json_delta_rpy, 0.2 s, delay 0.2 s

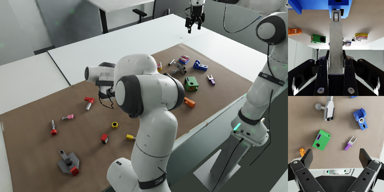R 538 -416 350, -11 -3 -99, -3 -100 3, 87. L 550 40 161, -1 -87 -50, 100 0 -1, 29. Camera -175 522 868, 57 -42 -70, -59 -81 0

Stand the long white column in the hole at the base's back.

{"left": {"grip": 0.00}}
